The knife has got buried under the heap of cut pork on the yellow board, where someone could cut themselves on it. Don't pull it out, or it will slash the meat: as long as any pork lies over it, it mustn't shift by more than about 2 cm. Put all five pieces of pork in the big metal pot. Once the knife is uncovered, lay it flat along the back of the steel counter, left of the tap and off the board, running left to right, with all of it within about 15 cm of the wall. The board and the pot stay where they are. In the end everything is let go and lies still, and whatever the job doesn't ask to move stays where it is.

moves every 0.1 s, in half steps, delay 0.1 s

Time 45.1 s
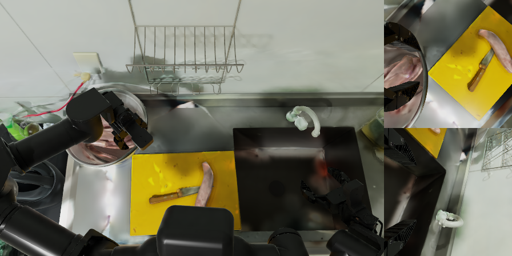C571 R610771308466556576591498541106e583753192 L454762330505600493425499434065e389681278

L627520431504560501500
L623526430504558501500
L621536432504556501500
L619542432504556501500
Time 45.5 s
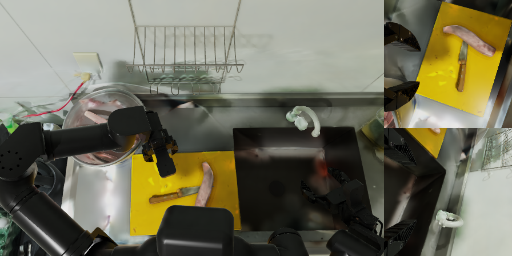C571 R610771308466556576591498541106e583753192 L478767317501600495405500470065e401680290

L617546431504554499500
L617548429502554498500e605528557
L612548433502552498500e610534550
L610546436502548498500
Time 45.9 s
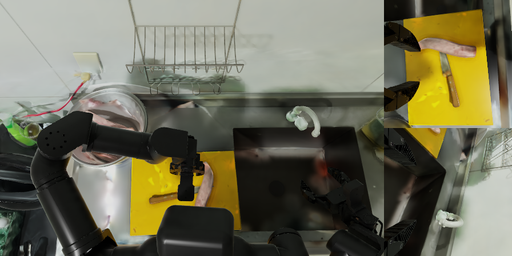C571 R610771308466556576591498541106e583753192 L501778305499600499400499507065e421683302

L584532451502536498500
L560522464500524498500
L532508484500512498500e523522505
L513500492e504516503
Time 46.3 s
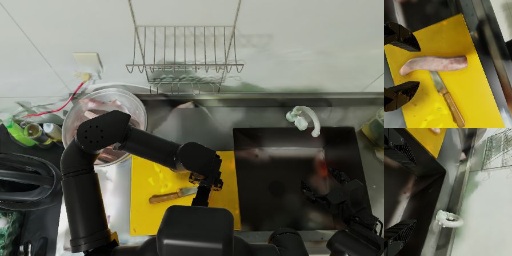C571 R610771308466556576591498541106e583753192 L515785296499600500404499529065e437688307

L506494497
L506492497
L506494497
L506494497
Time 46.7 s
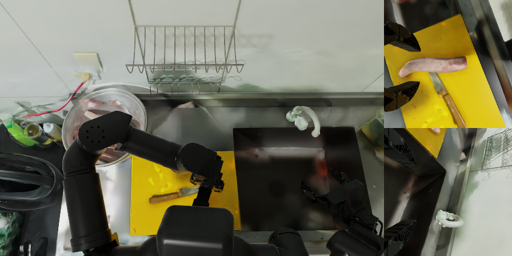C571 R610771308466556576591498541106e583753192 L516785296499600500405499530065e437689308

L505496497
L502498498
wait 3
L501518496
L501538494
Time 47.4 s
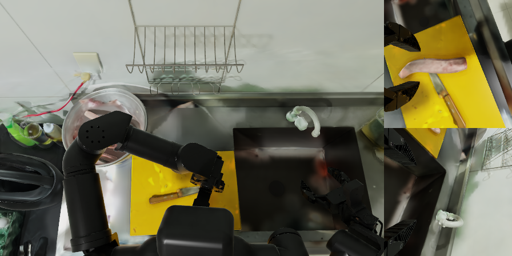C571 R610771308466556576591498541106e583753192 L517785296500600500405500531065e438690308

L497570492
L495590491e506572501
L493586489e503576496
L495572489
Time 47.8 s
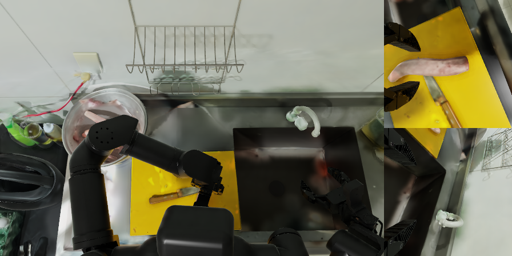C571 R610771308466556576591498541106e583753192 L517798295501600501405500531065e440698308

L499554496
L496546499
L496526499500498500460e493534495
L496510499500500500460e489526494
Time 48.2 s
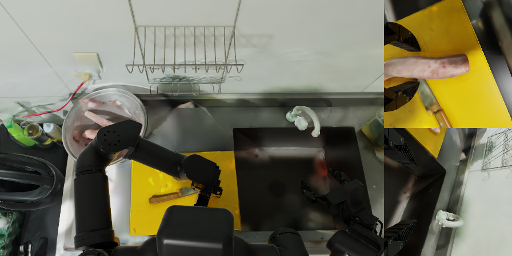C571 R610771308466556576591498541106e583753192 L517808294500600500405500531061e441706307

L498502498498500500460
L500502500500500500460
L498502500500498500460
L498502500500498500460
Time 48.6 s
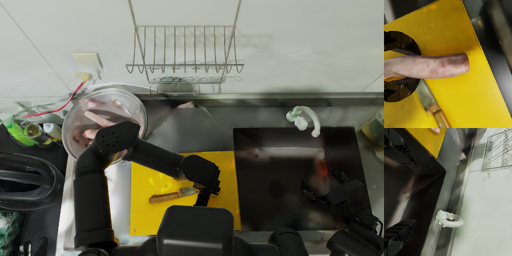C571 R610771308466556576591498541106e583753192 L517809294500600500405500531046e440708307

L498478500
L498456500
L497420510
L492396515
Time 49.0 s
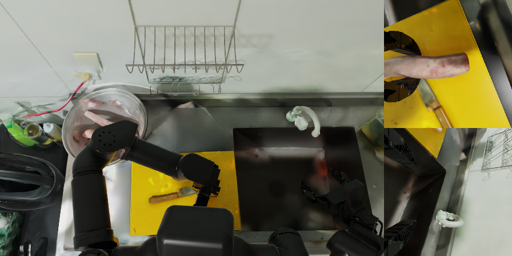C571 R610771308466556576591498541106e583753192 L516803293500600499405500530046e437706307

L485384524e456452496
L480384529e454452494
L485412524
L491436519
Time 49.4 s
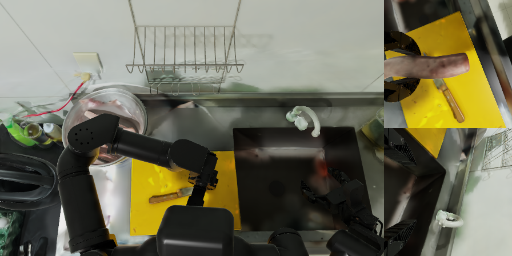C571 R610771308466556576591498541106e583753192 L512782298500600499405500530046e430696306

L495470507
L499488506
hold
hold
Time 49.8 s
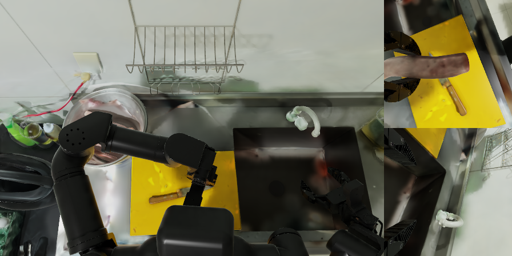C571 R610771308466556576591498541106e583753192 L511776299500600500405500530046e427692305

L491478505500492500490
L482458512500484500490
L466426526502470500490
L453404534500458500490
L432410551502450498490
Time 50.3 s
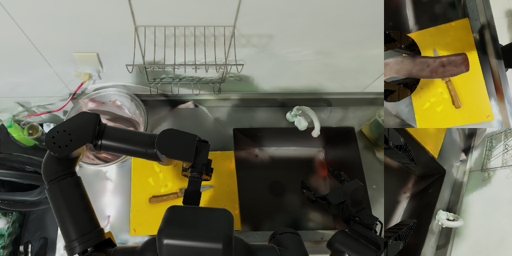C571 R610771308466556576591498541106e583753192 L505765302499600499401499514046e420689303

L417428563502446498490
L400460569500446500490
L395482572500448500490
L391496574500448500490e431490444
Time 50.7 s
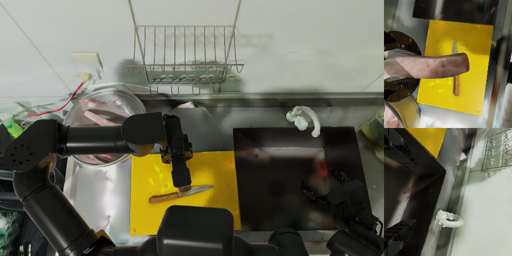C571 R610771308466556576591498541106e583753192 L487753315500600499403500476046e404684294

L389500573500448500490e441490445
L387500575500448500490
L389500573498450498490
L389500573498450498490
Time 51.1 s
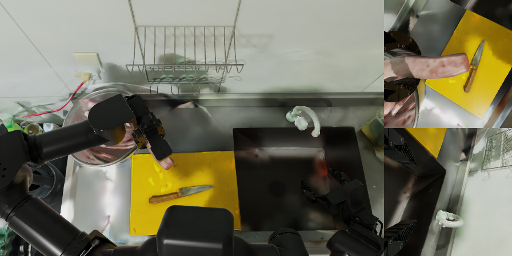C571 R610771308466556576591498541106e583753192 L465753330501600499418500443046e393683283

L389502575498448500490
L389502573498448500490
L389502573500448500490
L391504570500450500490
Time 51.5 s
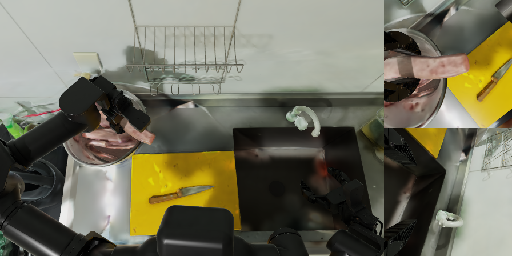C571 R610771308466556576591498541106e583753192 L442753345502600499444500417046e388685278

L396504566498454498490
L420502550498464498490e505490505
L445502535500474500490e507488507
L475498519500488502490
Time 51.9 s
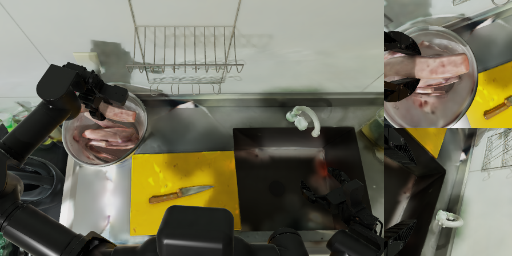C571 R610771308466556576591498541106e583753192 L424754357504600499470500405046e388685278

L493498507
hold
hold
hold
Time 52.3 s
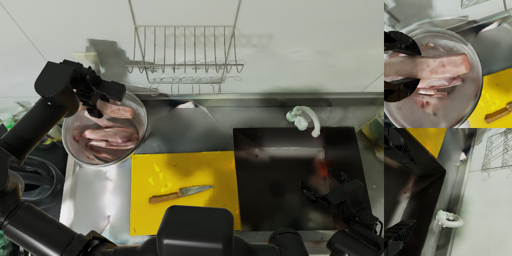C571 R610771308466556576591498541106e583753192 L422754358503600499473500404046e388685279

hold
L498522500502500502490
L498544500501500504490
L499580494501502508490
L499604496503502510490
L501608490499502506490
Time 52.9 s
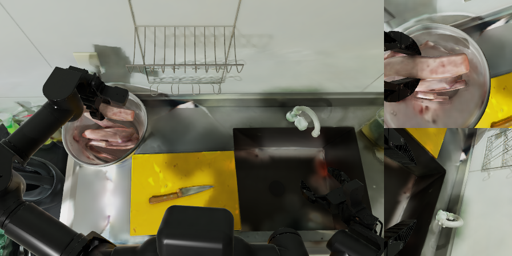C571 R610771308466556576591498541106e583753192 L421764359499600502473501404046e389687280

L499600492497500504490
L499576496
L499558496
L498532498
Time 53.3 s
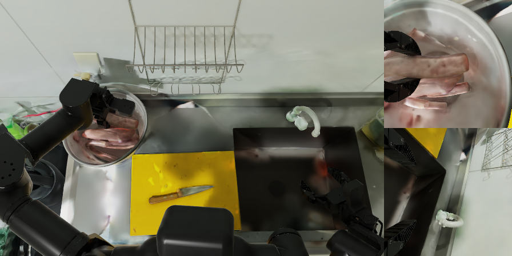C571 R610771308466556576591498541106e583753192 L422781359497600501473501404046e390693282

L499516496
L497510494
L497510494
L497510494
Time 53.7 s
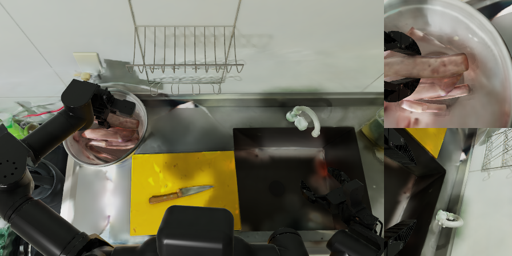C571 R610771308466556576591498541106e583753192 L422783359497600502473501404046e391694283

L499510494
L499508494
L499506494
L497504495
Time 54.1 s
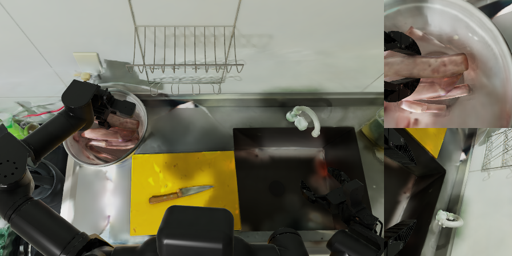C571 R610771308466556576591498541106e583753192 L422784359497600502473501404046e391694283

L499504496
L499504496
L499504496
L498502498
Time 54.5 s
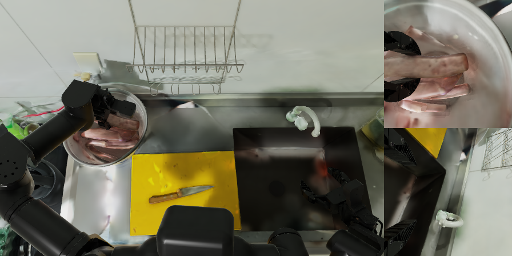C571 R610771308466556576591498541106e583753192 L422784359497600501473501404046e391694283

L498502498
hold
hold
hold
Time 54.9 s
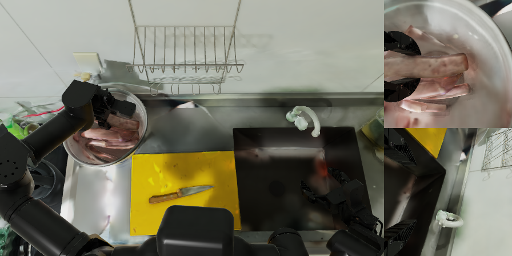C571 R610771308466556576591498541106e583752193 L422784359497600501473500404046e391694283

R477494507496490497500 L498502498500500500514
R452488513492480497500 L498500498500500500511
R412478524489462492492 L498500500500500500509
R387474531485450490492e611464546 L503494506
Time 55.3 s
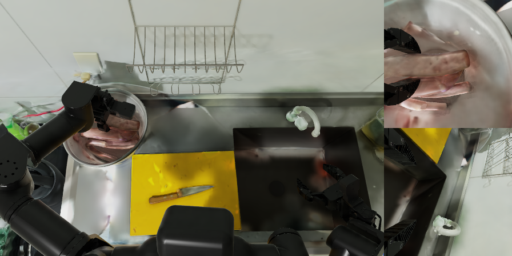C571 R603770310460559570586499550105e590751195 L421785357497600500473499404054e390694282

R372470537484444486487e629458576 L503470505
R369468538484442484490 L500446502
R362468535488440482488 L496408497
R364470534491442481492 L493382493
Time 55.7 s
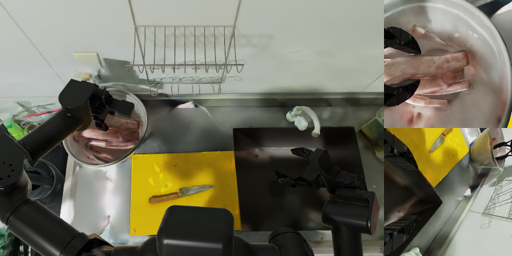C571 R581765316445569547565500576094e611744208 L421781357497600500473499404056e390693282

R362482519491444481489 L495382463500500484500
R363492509493448481492 L498398429496500471500
R366510491495452481489 L495432404493500465500
R370520480497456479492 L503456393493500461500
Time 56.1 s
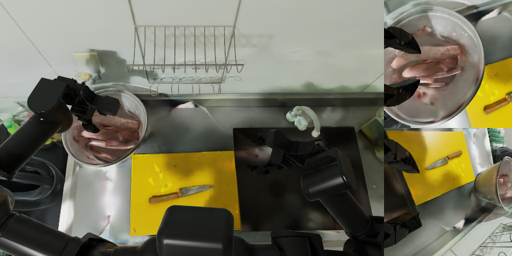C571 R549762319442580516527500596081e625731244 L419758345510599496473499404056e381688268

R372534460499462482489 L500476413494500469500
R372542450500464484492 L500482441497500479500
R376550434500468488490 L504488472499500490500
R386554432500474488493 L501494494
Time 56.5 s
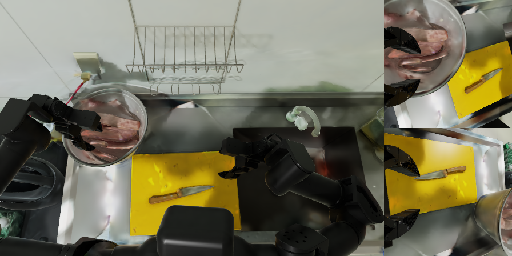C571 R525770312450587502503500600069e616731270 L419754329529595491473499404056e375691253

R389558426500474488490 L504496503
R389558430502474488493 L502496502
R396558433502476488491 L502496502
R403550444504480486494e391454598 L502496502
